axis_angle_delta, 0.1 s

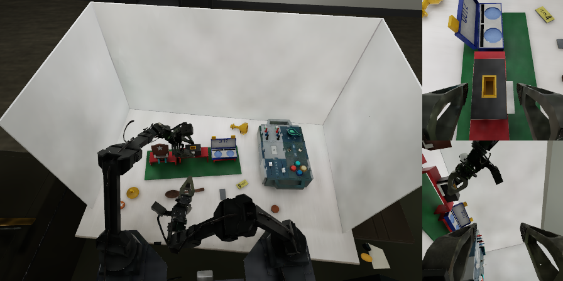R 226 51 222, 97 -21 9, -12 -16 98, 64. L 454 44 104, 0 -64 -77, -100 0 1, 65. Camera -167 -8 1059, 57 -4 -82, -6 -100 1

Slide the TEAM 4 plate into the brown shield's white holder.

right position: 0.2 -0.2 -0.1; rotation: 0.53 0.46 -0.71 0.6; gripper: 6.5
left position: 0.0 0.0 0.0; rotation: 0.92 0.22 -0.31 0.1; gripper: 6.5
